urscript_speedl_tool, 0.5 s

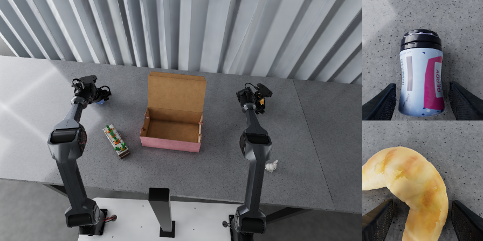R 425 822 661, 54 75 37, 55 2 -83, 62. L -402 801 670, -15 85 51, 95 -1 30, 57. Camera 834, 2 83 56, 100 -3 0

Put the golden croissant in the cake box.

speedl(in_tool([0.001, 0.000, 0.000, 0.00, 0.00, 0.00]), a=5) # right
rq_move(150) # right
speedl(in_tool([-0.001, -0.001, 0.000, -0.01, 0.01, 0.00]), a=5) # left
rq_move(157) # left
